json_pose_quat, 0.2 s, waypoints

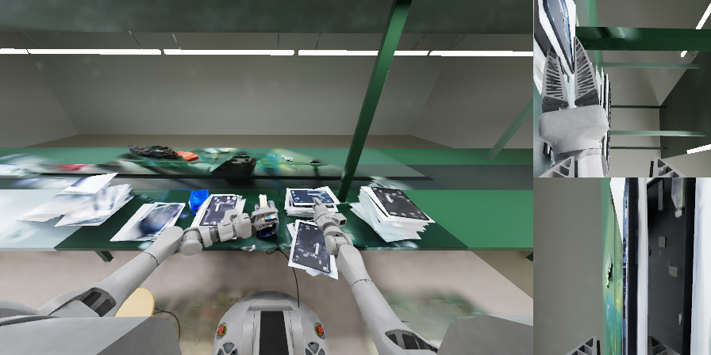R 577 -258 107, 99 -1 -17, -17 0 -99, 28. L 373 -12 193, 37 -93 1, 0 1 100, 44. Base. Camera -119 25 672, 87 0 -50, 0 -100 0
{"right": {"position": [0.577, -0.258, 0.107], "rotation": [0.452, -0.538, 0.544, -0.458], "gripper": 0.028}, "left": {"position": [0.373, -0.012, 0.193], "rotation": [0.697, 0.692, 0.135, 0.131], "gripper": 0.044}, "base": [0.000, 0.000, 0.000]}

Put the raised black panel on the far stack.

{"right": {"position": [0.567, -0.258, 0.103], "rotation": [0.452, -0.537, 0.545, -0.458], "gripper": 0.030}, "left": {"position": [0.372, -0.013, 0.193], "rotation": [0.697, 0.692, 0.134, 0.130]}}
